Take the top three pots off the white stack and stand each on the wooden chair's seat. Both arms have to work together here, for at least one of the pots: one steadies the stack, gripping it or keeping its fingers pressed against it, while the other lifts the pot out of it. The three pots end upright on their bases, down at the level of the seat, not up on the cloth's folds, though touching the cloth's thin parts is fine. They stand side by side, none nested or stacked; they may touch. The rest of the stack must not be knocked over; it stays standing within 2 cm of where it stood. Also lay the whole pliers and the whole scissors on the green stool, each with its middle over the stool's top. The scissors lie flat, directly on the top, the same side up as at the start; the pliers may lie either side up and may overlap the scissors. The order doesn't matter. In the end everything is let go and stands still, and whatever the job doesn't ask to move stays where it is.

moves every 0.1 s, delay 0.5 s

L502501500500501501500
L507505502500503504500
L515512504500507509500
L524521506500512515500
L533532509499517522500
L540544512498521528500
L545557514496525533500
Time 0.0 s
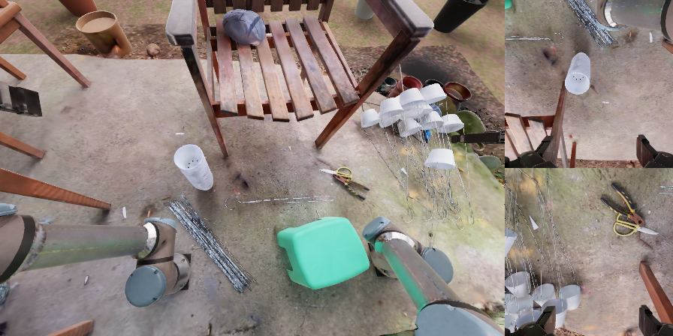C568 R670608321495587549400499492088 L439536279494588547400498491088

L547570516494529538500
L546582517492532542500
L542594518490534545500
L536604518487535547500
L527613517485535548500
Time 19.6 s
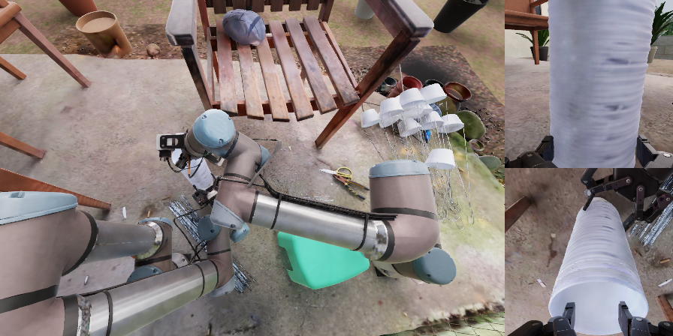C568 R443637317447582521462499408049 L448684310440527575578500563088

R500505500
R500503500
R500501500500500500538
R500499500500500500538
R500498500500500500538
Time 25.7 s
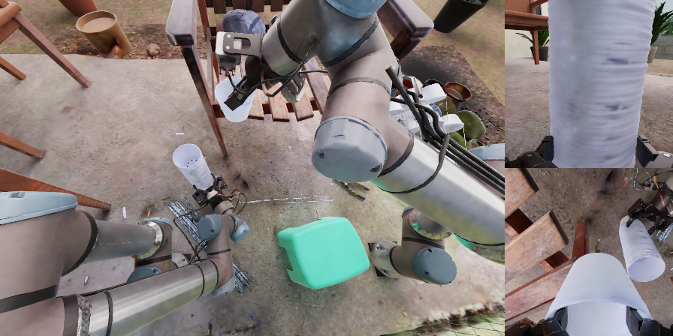C568 R491586335448581527454500411065 L448684310440527575578500563088

R557515599500520500523
R557515598500520500523
R598523648500532500523
R581519617500525500523
R564515588500519500523
R565514580500518500523
R546510555500513500523
R533508539500509500523
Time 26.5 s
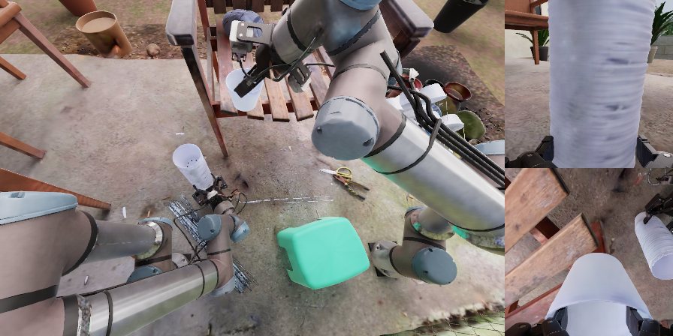C568 R499588350451581533445500417065 L448684310440527575578500563088

R520506523499506500523
R510504512499503500523
R505503506499502500523
R502502503500501500523
R501501501500500500523
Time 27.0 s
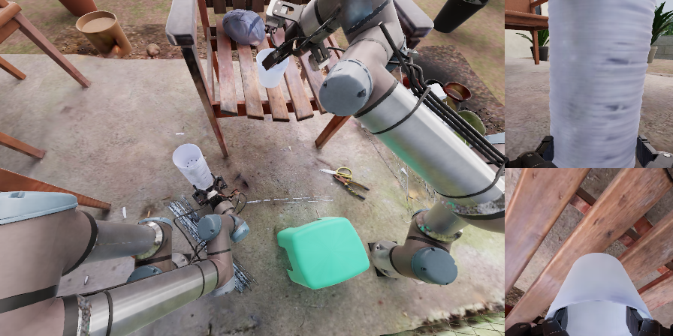C568 R519592379459581542428500430065 L448684310440527575578500563088

R500501500500500500523
R499501500500500500523
R499501499500500499523
R498503499500500500523
R498505499500500500523
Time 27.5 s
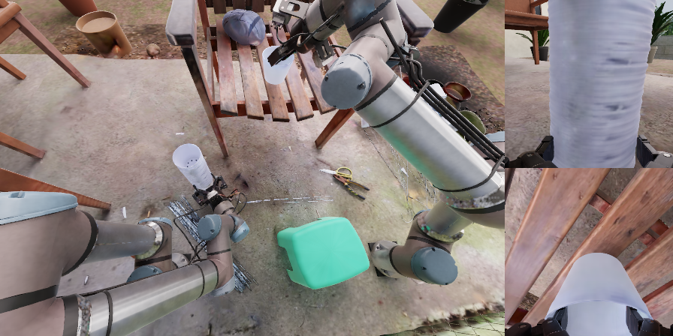C568 R523593383461581544426500433065 L448684310440527575578500563088

R497506499500500500523
R498507499500500500523
R498506499500500500523
R498506499500500500523
R498505499500500500523
R499504499500500500523
R499503499500499500523
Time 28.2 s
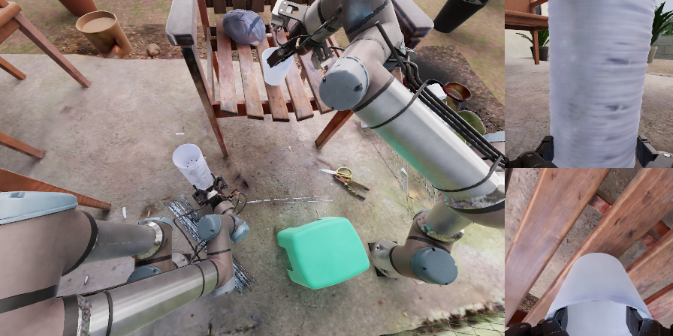C568 R523594383461581544425500433065 L448684310440527575578500563088

R499502499501499500523
R499502499501499500523
R499502499501500500523
R499501498500500501523
R499501499500500501523
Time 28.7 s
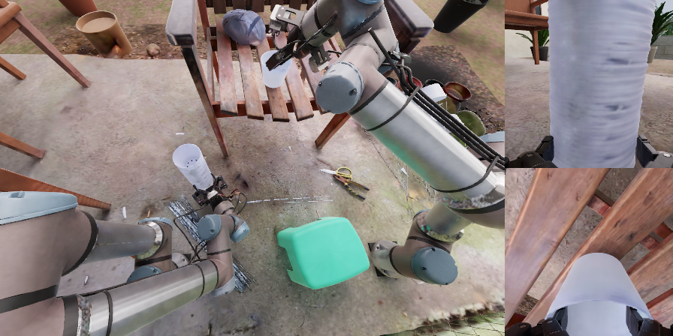C568 R522597383461581543425500433065 L448684310440527575578500563088

R500501499500500501523
R500501499500500501523
R500500499500500500523
R500500499500500500523
R501500499500500500523
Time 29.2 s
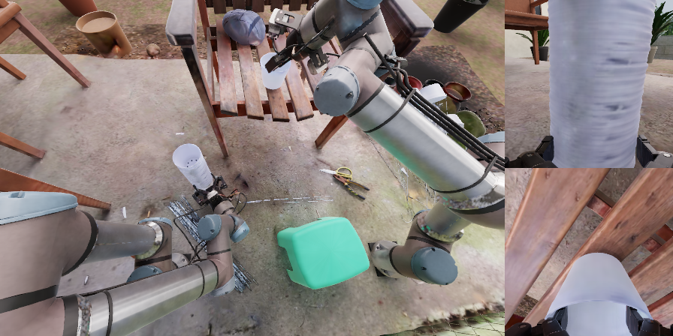C568 R522599383461581544426500433065 L448684310440527575578500563088

R501501499500500500523
R501501499500500500523
R500499499500500500523
R500498499501500501523
R500497499501500501523
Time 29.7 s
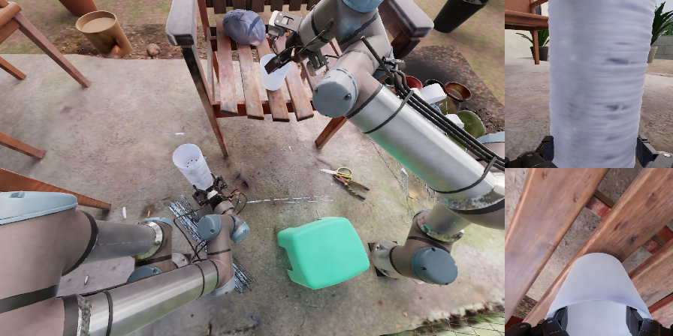C568 R521599383461581543426500433065 L448684310440527575578500563088

R500497499501500501523
R500497499500500500523
R500498499500500500523
R500499500500500500523
R500499500500500500523
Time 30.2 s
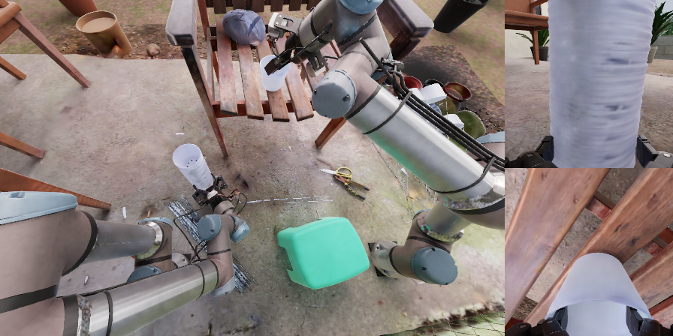C568 R521600383461581543426500433065 L448684310440527575578500563088

R500500500500500500523
R500500500500500500496
hold
hold
R500500500
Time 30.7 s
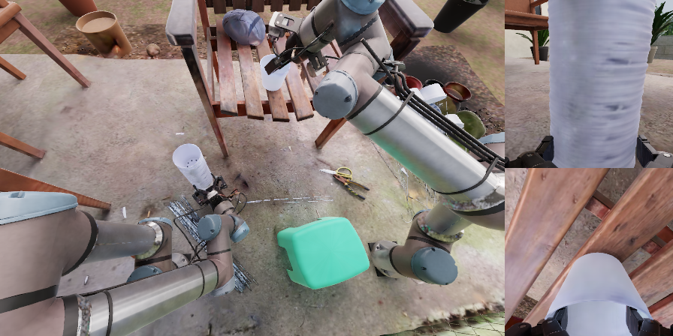C568 R521600383461581544426500433065 L448684310440527575578500563088

R500494500
R500488500
R500482500
R500480501
R499485501
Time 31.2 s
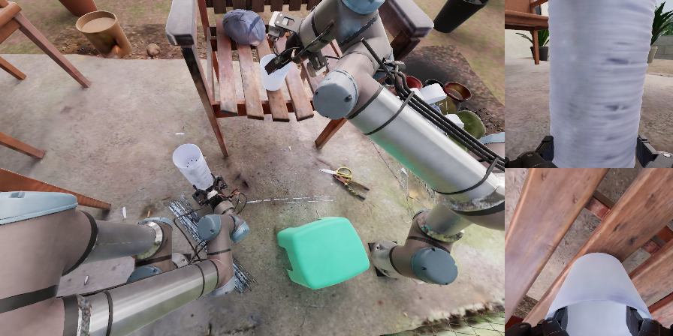C568 R521600383461581544426500433063 L448684310440527575578500563088

R499484501
R500484501
R500482501
R500484501
R500488501
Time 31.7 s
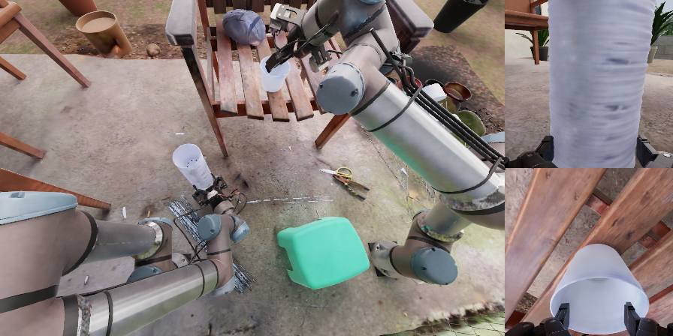C568 R522595383461581544426500433061 L448684310440527575578500563088

R499494501
R499498501
hold
R499502501
R499502501
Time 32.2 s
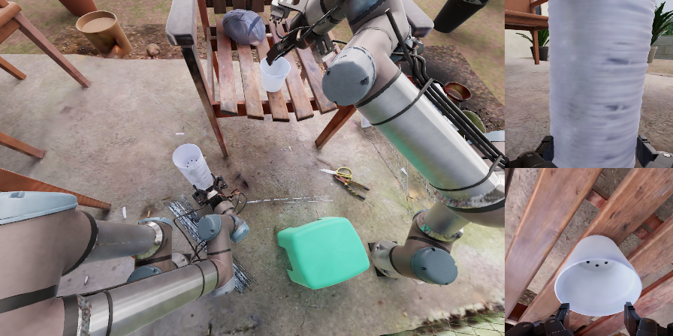C568 R522589383461581544426500433061 L448684310440527575578500563088

R500503501
R500502501
hold
hold
hold
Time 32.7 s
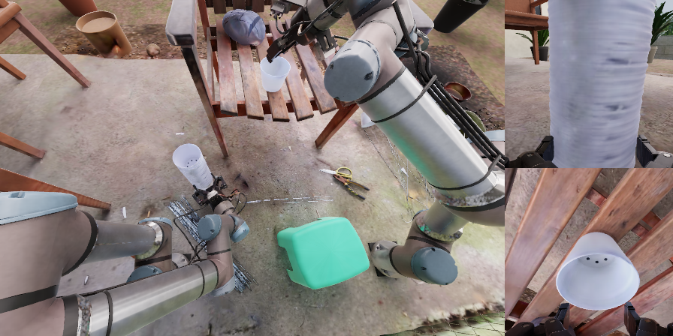C568 R522588383461581544426500433061 L448684310440527575578500563088

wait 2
R474498474500494500500
R421494414500481500500
R422494414500481500500
R387489361500471500500
R413489387500477500500
R436489413500483500500
R443490415500484500500
R462492440500489501500
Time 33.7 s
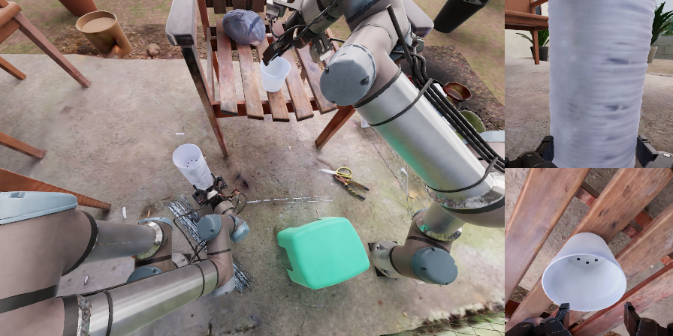C568 R512588374458581540431500428061 L448684310440527575578500563088

R473494457500492501500
R485496474500495501500
R493496486
R497497493
R499497496
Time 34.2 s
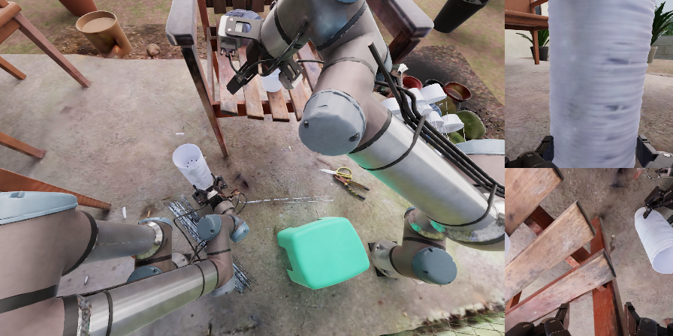C568 R491586346451581531446500416061 L448684310440527575578500563088

R500497498
R500498499
hold
hold
hold
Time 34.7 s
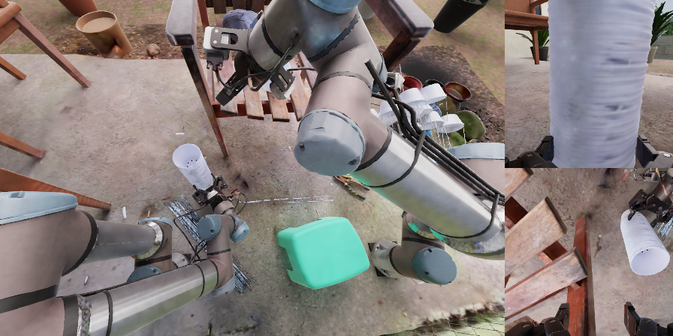C568 R486586338449581529451500413061 L448684310440527575578500563088

R471526492500498499500
R409585468500493499500
R410584468500493499500
R423574472500494499500
R396611450500492500500
R419589459500494500500
R436573466500495500500
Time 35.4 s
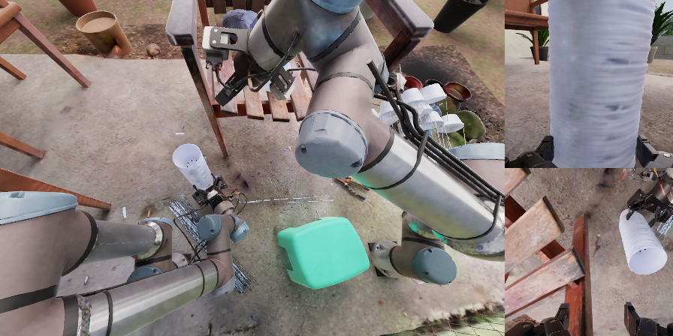C568 R484586336448581528452500412061 L448684310440527575578500563088

R437579462500495500500
R457558472500496500500
R468543479
R481528487
R490516494
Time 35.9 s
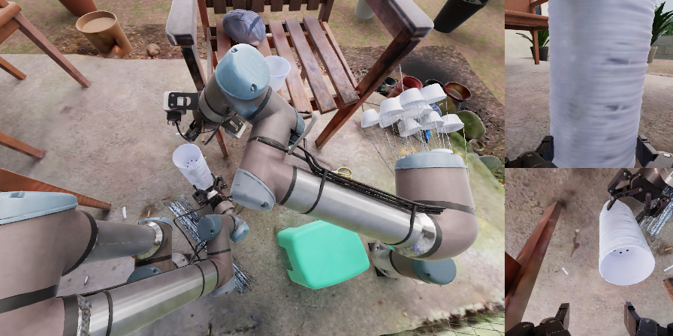C568 R454615324446581524459500409061 L448684310440527575578500563088

R495510497
R498507499
R499505500
R500503500
hold
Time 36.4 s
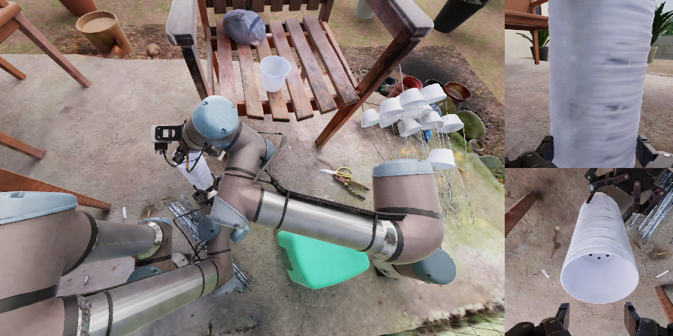C568 R444627317445581522462500407061 L448684310440527575578500563088

hold
hold
hold
hold
R501505501500500499488
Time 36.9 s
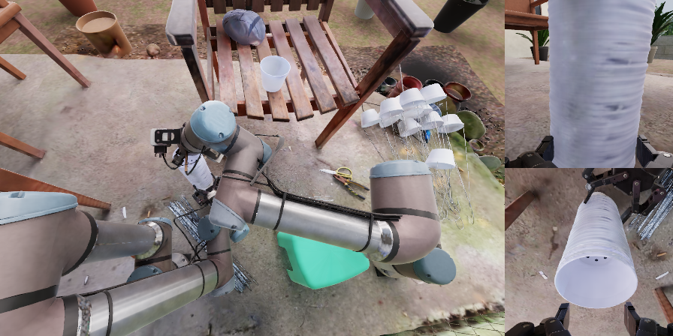C568 R443629316445581522462500407061 L448684310440527575578500563088

R501511500499500499488
R500513500499500499488
R500517500
R500519500
R500519500
R500519500
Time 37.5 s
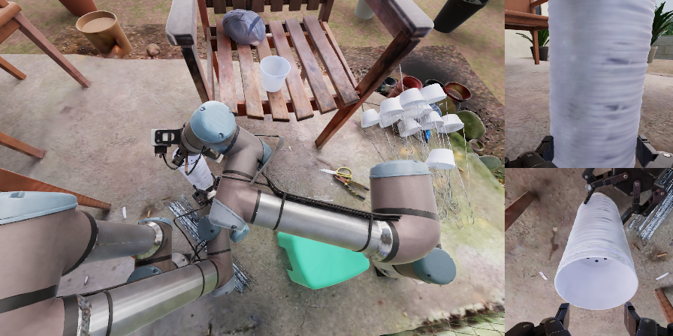C568 R443630316446581522462500407061 L448684310440527575578500563088

R500517500
R500514500
R500512500
R500511501
R500509501
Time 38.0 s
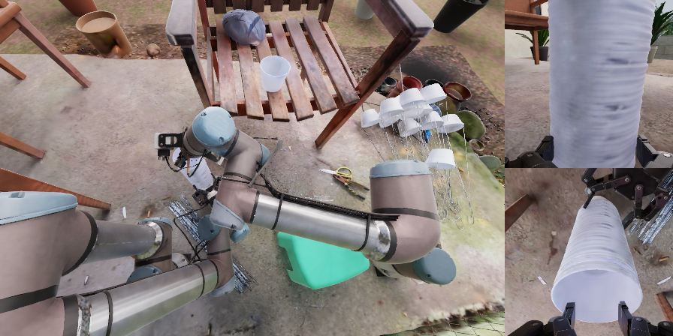C568 R443635316446582522462500407049 L448684310440527575578500563088

R500507500
R500507500
R500506500
R500505500
R500503500
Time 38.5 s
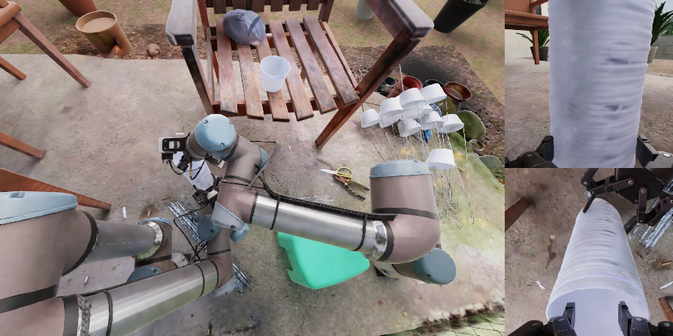C568 R443640316447582521462500407049 L448684310440527575578500563088

R500500500
R500498500500500500539
R500497500500500500539
R500496500500500500539
R500494500500500500539
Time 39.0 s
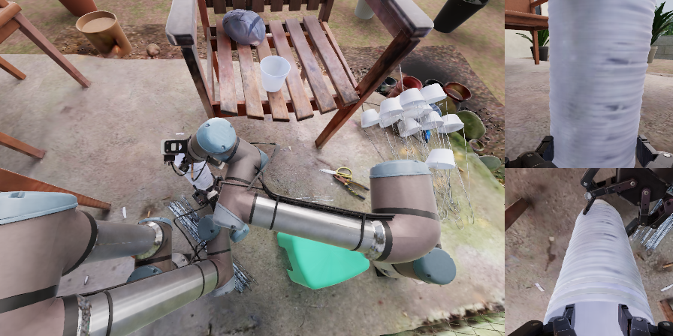C568 R443643316447582522462500407049 L448684310440527575578500563088

R500493500500500500526
R500492500500500500524
R500489500500500500524
R499486500500500501524
R499488500500500501524
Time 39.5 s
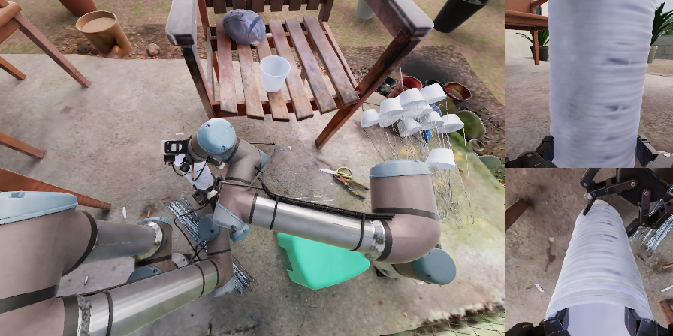C568 R444643316447582521462500407063 L448684310440527575578500563088

R499491500500500501524
R500494500500500500524
R500496500500500500524
R500497500500500500524
R500498500500500500524
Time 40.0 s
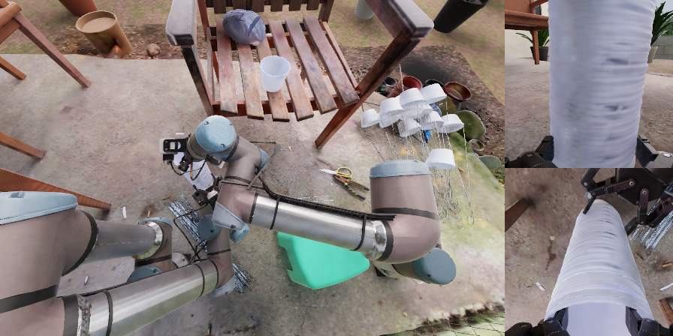C568 R444641316447582521462500407064 L448684310440527575578500563088

R500500500500500500524
R500501500500500500524
R500501500500500500524
R500501500500500500524
R502501499500500500524 L501500499
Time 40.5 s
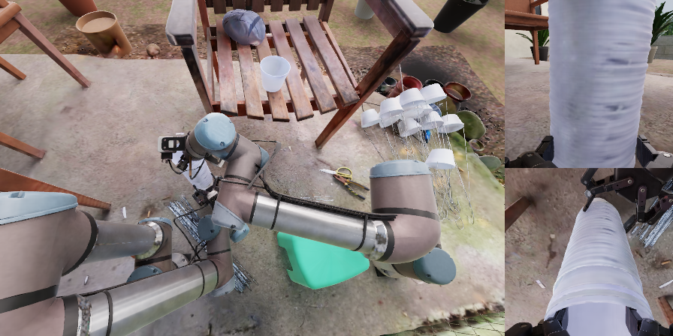C568 R443638316446582521462500407064 L448684310440527575578500563088

R503501497500500500524 L502500498
R504501496500500500524 L502500498
R504500495500500500524 L503500497
R503500495500500500524 L503500497
R503500496500500500524 L503499497
R502501497500500500524 L505495495502501501500
R501501498500500500524 L507490492504502502500
R501502499500500500524 L509486491506503503500
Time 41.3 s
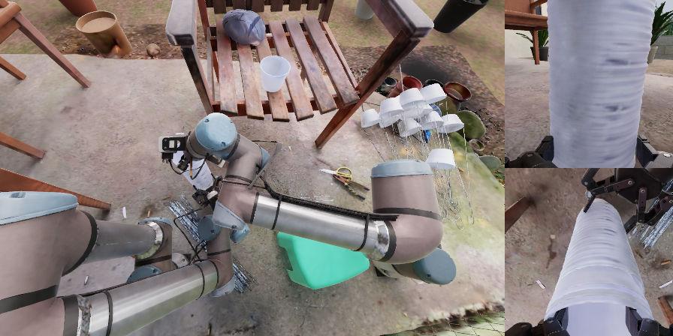C568 R444639316446582521462499407064 L448684310440527575578500563088

R500502499500500500524 L509482490507504504500
R500501499500500500524 L509479490508504505500
R500501499500500500524 L508478491509504506500
R500501500500500500524 L508477491509504506500
R500501500500500500524 L508476492509504506500
